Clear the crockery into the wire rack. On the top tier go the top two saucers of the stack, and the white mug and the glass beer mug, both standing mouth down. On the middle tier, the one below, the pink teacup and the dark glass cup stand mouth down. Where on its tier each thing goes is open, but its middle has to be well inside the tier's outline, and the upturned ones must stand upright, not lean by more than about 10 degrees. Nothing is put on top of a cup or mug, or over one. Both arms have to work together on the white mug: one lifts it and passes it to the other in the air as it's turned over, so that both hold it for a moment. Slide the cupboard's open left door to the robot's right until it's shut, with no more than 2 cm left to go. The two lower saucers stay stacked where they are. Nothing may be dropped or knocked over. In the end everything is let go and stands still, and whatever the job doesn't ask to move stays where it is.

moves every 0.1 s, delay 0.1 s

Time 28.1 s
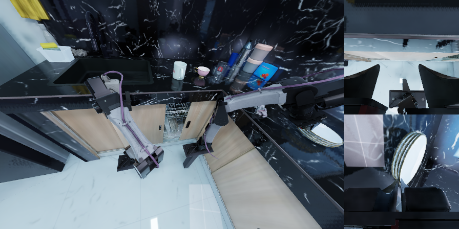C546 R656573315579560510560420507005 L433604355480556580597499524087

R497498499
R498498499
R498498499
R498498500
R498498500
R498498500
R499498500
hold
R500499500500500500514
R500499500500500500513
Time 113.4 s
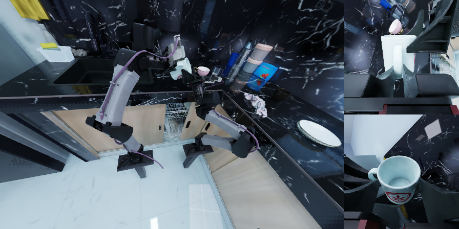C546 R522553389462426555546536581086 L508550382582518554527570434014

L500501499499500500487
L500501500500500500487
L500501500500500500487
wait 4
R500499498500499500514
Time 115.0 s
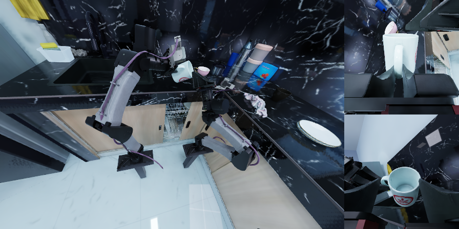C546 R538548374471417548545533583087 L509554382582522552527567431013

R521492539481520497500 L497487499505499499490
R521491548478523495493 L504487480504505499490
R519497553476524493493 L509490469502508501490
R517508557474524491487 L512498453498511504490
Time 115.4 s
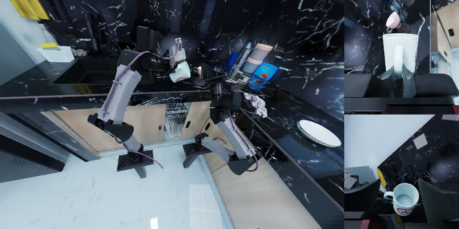C546 R545539381478429566559544567081 L508557384580526554527565429013

R517513557473525489491 L516499440497515505490
R519516555473525488487 L516503434497517507490
R520517552474525487491 L513509432497518510490
R522520551474524487487 L510526437494517515490
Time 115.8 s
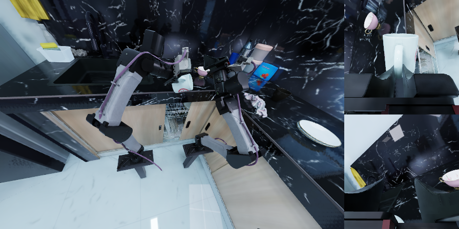C546 R549536392487447583573552545066 L513564368582541540510559420013

R523523550473524486491 L509534451494516518490
R523525549473523485487 L506537464497515520490
R524526548473523485491 L505544471498515523490
R526529547473523484487 L505547479500515525490
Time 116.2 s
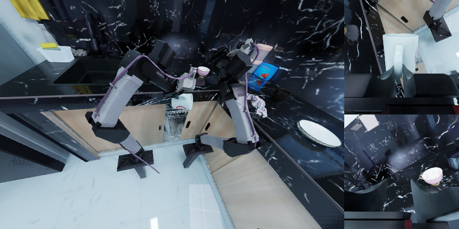C546 R556536404502472596586550512047 L514579350573566520481548414013

R527531545473523484491 L505548483502515527490
R529535545472522483486 L502546487505515527490
R531537545472522483491 L500544490507515526490
R532544548471521482494 L497541495509515526490
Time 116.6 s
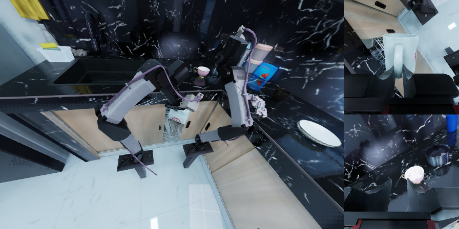C546 R563541417520496598591538483029 L515596346551585512454538420013

R533549549471519482500 L496539497511516526490
R531551546475515485500 L495537500513516526490
R528553544478511487500 L494534501515516525490
R523550537483507491500 L493530504517516524490
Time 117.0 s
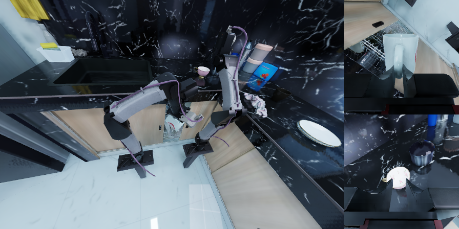C546 R571550432535513593590522463028 L514609344527595514432529433013

R519545533487504493500 L494526507519516523490
R512537523490502495500 L495522510521516522490
R507537517488501495500 L495520512522516522490
R503537514488501495500 L495517514524516521490
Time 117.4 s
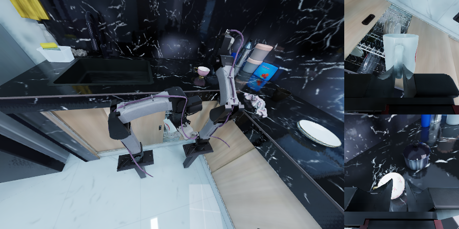C546 R575552437539512591589520459028 L513619345509596528416522451013

R503536514488501495500 L494515515525516520490
R503537513487501496500 L494511515527516519490
R503536512487501496500 L494506516529516518490
R503536512487501496500 L495500517530517517490
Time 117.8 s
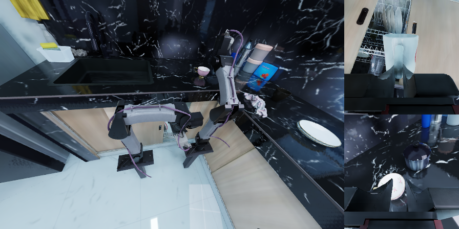C546 R575553437539512591589519459028 L513628348497588547405513470013

R503532511489501496500 L495496517532517516490
R502522507492501497500 L495491518533517515490
R502510502496500498500 L496488518534517516490
R502501499 L499485520535515516490
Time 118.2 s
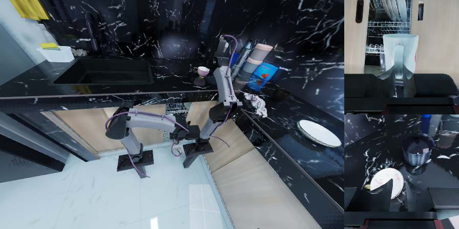C546 R576561440540520590590512457028 L513634352496573568401504490013

L502483521535514516490
L507479527530509511490
L510475533524503507490
L508472536518497503490
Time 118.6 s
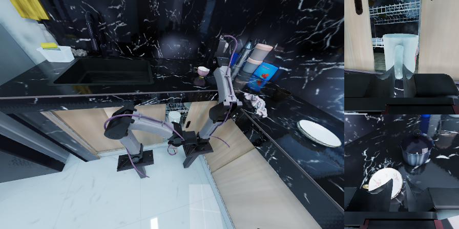C546 R576561440540520589590511457028 L518634359503555583400502502013

R499499499 L504475534513493502490
R500498498 L502481521509494504490
R500498498 L503481511507497502490
R500497498 L503478505508498499490
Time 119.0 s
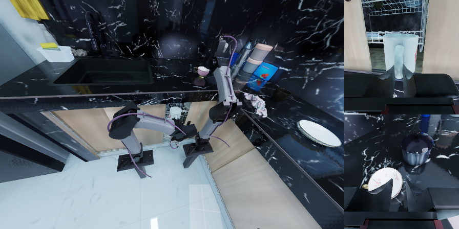C546 R576562440540520589590511457028 L518634367497551586400499497013

R500497498 L502478505508498499490
R500497498 L501478505507497498490
R500497498 L501478504507497498490
R500497498 L500481504507498499490
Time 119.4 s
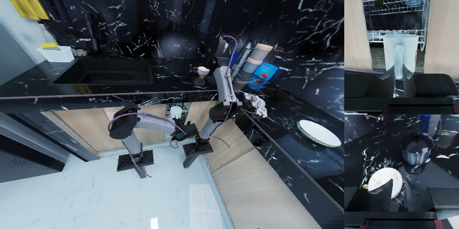C546 R576562440540520589590511457028 L519632367498550586400500498013

R500498498 L498488503505498500490
R500497498 L498494501503499500490
R500498499 L499496501
L500498500
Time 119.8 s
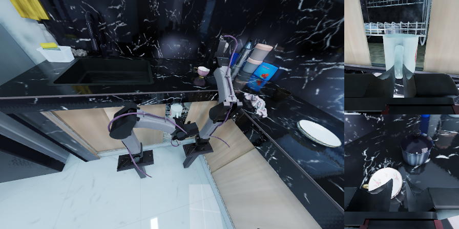C546 R576561440540520589590511457028 L519628368496546589400500496013

hold
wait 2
R502504506499500502500 L496494504503497500490
R504509511497500504500 L492489508507493501490
R505514514494500505500 L491491517506492502490
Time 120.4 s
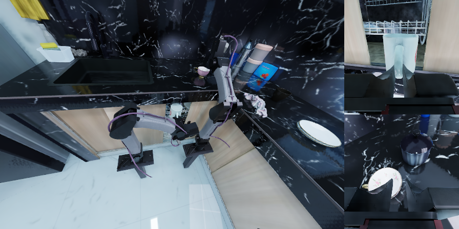C546 R577562440540521589589511457028 L518627369495544590400500494013

R504517518493500506500 L493498523504492502490
R502519519493499506500 L496503527501492501490
R501518517494499505500 L499504527500492502490
R500515515496499505500 L500504527499493502490
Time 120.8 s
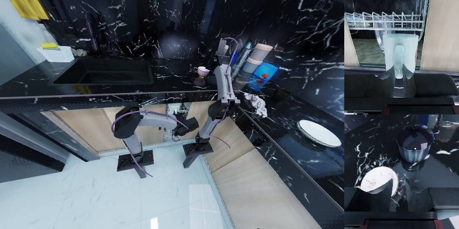C546 R579567443540531586589511455028 L516625377485540590401501483013

R500514513496499504500 L500504527499493501490
R500511510497500503500 L499503527499494501490
R500508509 L499504528499494500490
R500504508 L499505527500494499490
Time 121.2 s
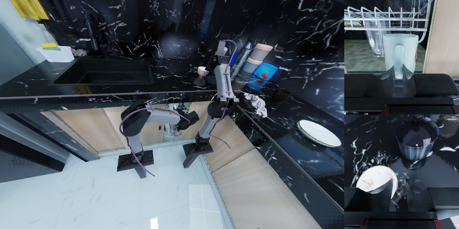C546 R579570444538535586589511456028 L514624387476540589404502474013

R500504507 L499507526500493498490
R500504507 L500510521496495496490
R500504507 L500511517493497494490
R500504507 L499511515491498496490
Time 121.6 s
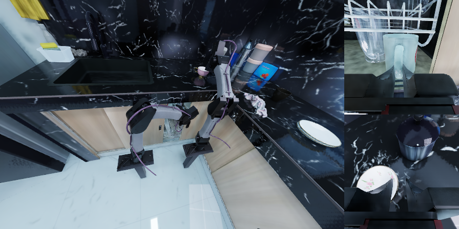C546 R579570445538535586589512456028 L513625395471541586406504466013

R500503504 L497513515491498499490
R500501502 L497514516494498500490
L496513517496497500490
L498514516497497502490
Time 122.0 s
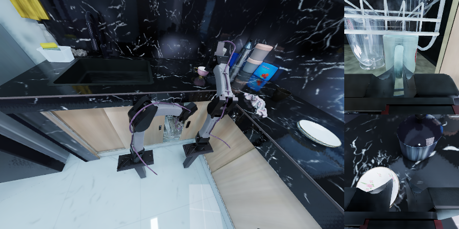C546 R579571446538536585589512456028 L511626400468545583407502462013

L498514516497496503490
L499517514497497503490
L499519511497498502490
L499519507
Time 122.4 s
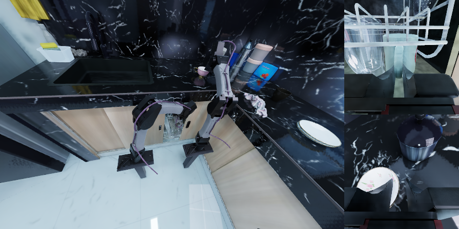C546 R579571446538536585589512456028 L510629404464546581409500459013

L499518505
L500518500
L501520496498502501490
L501519495497502502490
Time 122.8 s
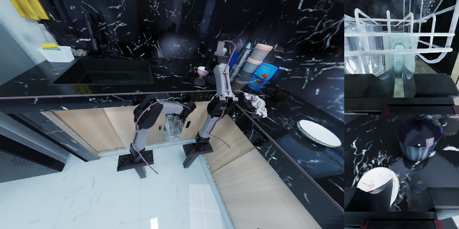C546 R579571446538536585589512456028 L510631406463545581409502458013

L500519494496502503490
L500518494496502503490
L500517494496502503490
L500518494496502503490
L500517495496502503490
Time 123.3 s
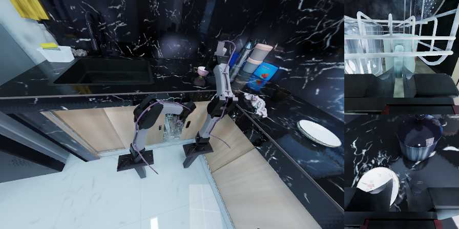C546 R579571446538536585589512456028 L510632406463545581409502458013

L500514496496501502490
L500509497
L500506498
L500505498
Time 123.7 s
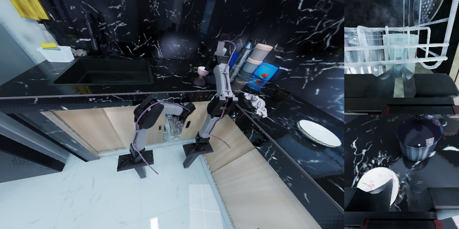C546 R579571446538536585589512456028 L510635406463547581409499459013

L500503498
L500502499
hold
hold
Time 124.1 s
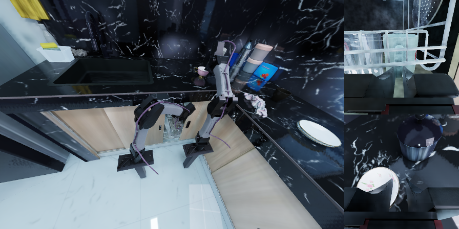C546 R579571446538536585589512456028 L510635405463547580409499459013

hold
hold
R500500500500500500471 L499499500501500500514
R500500500500500500471 L499499500501500500514
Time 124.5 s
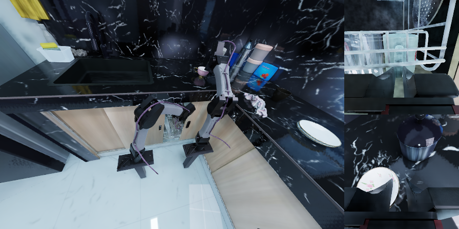C546 R579571446538536585589512456020 L510635405463547580409499459014

R500500500500500500489 L499500500500500500512
R500500500499500500490 L502504500
R500500500499500500490 L503506500497502498500
R500500500500500500490 L503506500497502498500
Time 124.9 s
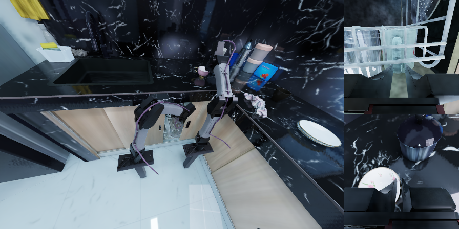C546 R579571446538536585589512456010 L509634405461544581410498457026

R500501499 L503505500498502497500
R501501499 L503504500499501497500
R501492496502501497491 L505497494501500495500
R502484494504502496491 L508490487503499494500
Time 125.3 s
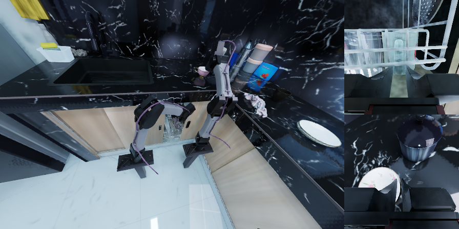C546 R579571446538536586589512456010 L510635405463546581409501458026

R497466486510502494491 L512482474504498492500
R492449479516502494491 L515473466505497489500
R476442460518496500491 L506464456510495480500
R465440441518490508491 L494460448514493473500
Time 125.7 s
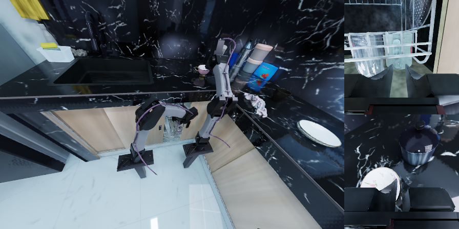C546 R576564445539527588589513457009 L513634394464549579409500458026

R458454427513485516491 L487467443516492470500
R454472425507482522491 L484480440517491470500
R451491430500479525491 L487493443516492470500
R450504437495478526492 L490498446517493469500
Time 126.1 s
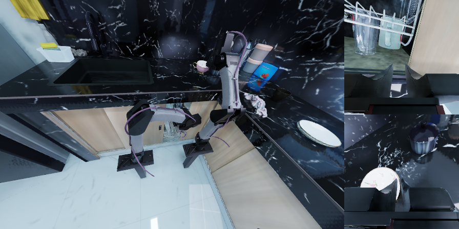C546 R567556424524527593592525469009 L510626376471548583413523457026

R451511441491479527492 L491499451517494469500
R451513441489480527492 L492500454517495468500
R454514440487481527492 L492501457517497468506
R456514440486482527492 L492502460516499467506
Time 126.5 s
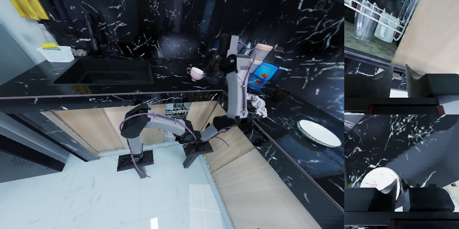C546 R552564403495547588588544482009 L507628356481541589422549461029

R459518441483484526492 L493502464516503468508
R460522442481484525492 L493502467516506469505
R463526446478486523492 L495503477516511475507
R465528447476488522492 L497504486515514478500
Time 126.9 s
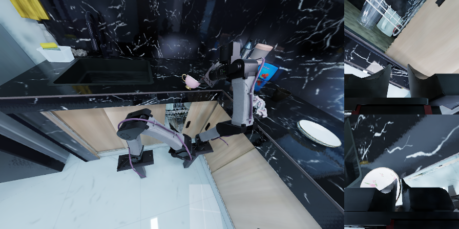C546 R543573385472561574579558483009 L504630344497531595433570475038

R470532450473491521492 L500505499512513485507
R474535452472493519492 L503504508511511492500
R480540456471498517492 L505501512510508499506
R485544460471501516492 L503498514510506506500
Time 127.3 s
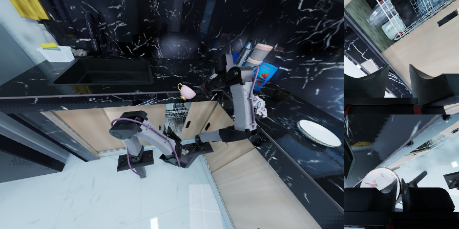C546 R536587372458574552571563468009 L504637345513524596449585486046

R491549465471506514492 L502497516509503509507
R494552468472509513492 L500497516508501511505
R495555473473511513492 L500496515506500512507
R495556478475512514492 L500497514505500511500
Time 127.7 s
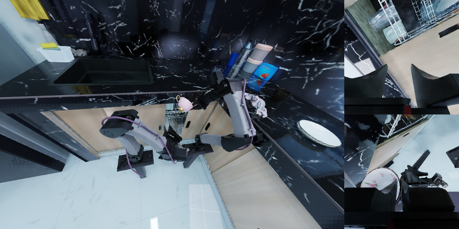C546 R536605363455583533563555446009 L506639349517521596454588489053

R493559483475514515492 L500496513504500507500
R490561485475516516492 L500497512503500506500
R485557492475517518492 L499497508502500505500
R482553497474518519492 L499497504501499504500
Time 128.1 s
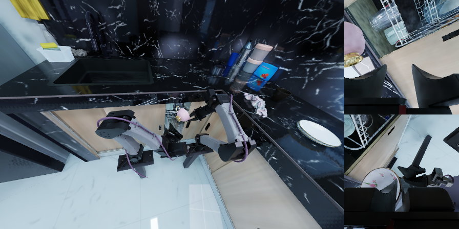C546 R536631358450585517543541420009 L507639353517518597456590491056

R476543499473516521492 L499498502501499503500
R472537497472514522492 L499498502
R467525493472510522492 L500498502
R465517486470506521492 L500498502
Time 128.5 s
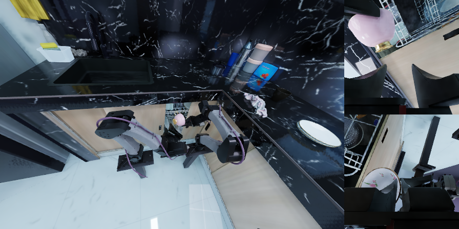C546 R530647361439579506523526406009 L507639353517518597455589491056

R466508484475501519492 L499498502
R470504484480499516492 L500498501
R480498486486499512492 L500498501
R489494488490499508492
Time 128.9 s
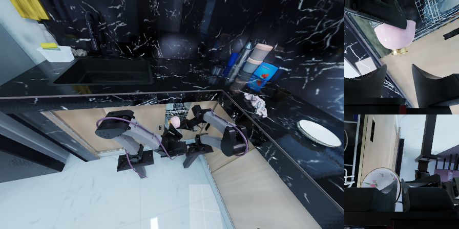C546 R522652359430571493521512403009 L507639353516518597454589491056

R493494491494499506492
R494495492496498506492
R495495492497498505492
R495495492497498505492
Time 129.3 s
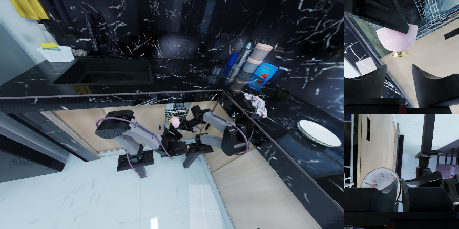C546 R521652357428569491519507402009 L507639353516518597454588491056

R496496494498498504492
R498497496499499503492
R499498498
hold
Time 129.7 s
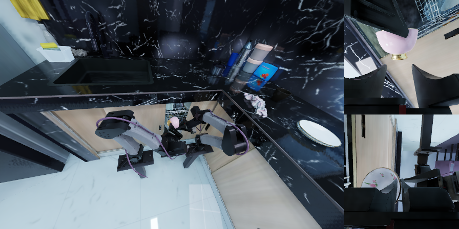C546 R520651356426566488520505402009 L507639353516518597454588491056

hold
hold
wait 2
L500499501502499502500
L499499503503498504500
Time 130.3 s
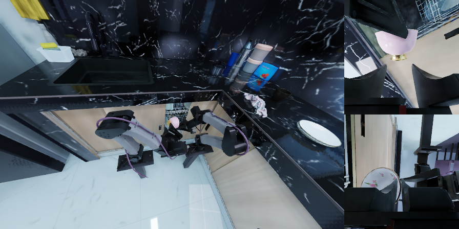C546 R520651356425565488520506402009 L507639353516517597455589491056

L498500504504498504500
L497501505504498503500
L494505506503498505500
L492509506502498508500
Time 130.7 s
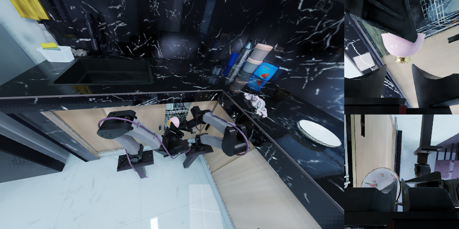C546 R520651356425565488520506402009 L508637355514513598460591493056

L494509507501499508500
L495509508501500507500
L496510510500501507500
L497511510499502509500
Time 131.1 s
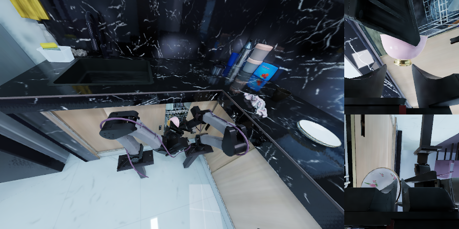C546 R520651356425565488520506402009 L508637358510510599463593494056

L499510510499503507500
L501509509498504503500
L501509505498504505500
L501509502498504505500
